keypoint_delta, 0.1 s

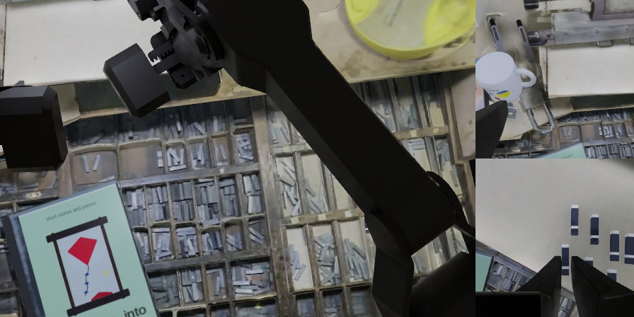R -50 650 350, -24 90 37, 83 -1 56, 7. L -225 521 240, -2 65 76, 100 -2 4, 86. Camera 797, 0 94 33, 100 0 0

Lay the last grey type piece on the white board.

R503489493495498499502498504 L500500500500500500500500500
